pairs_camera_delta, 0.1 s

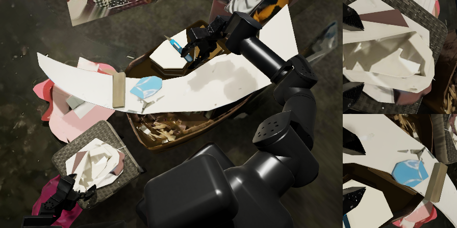R 66 -231 1093, -54 44 72, -44 -87 20, 29. L -369 288 1062, 23 -24 94, 88 46 -10, 56. Camera 1142, 0 -22 -98

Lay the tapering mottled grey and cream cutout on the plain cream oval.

R: position x=-9 y=+4 z=-1 rotation rx=+0.0 ry=+0.0 rz=-0.1 grip=+40 | L: rotation rx=+0.0 ry=+0.0 rz=-0.1 grip=+26
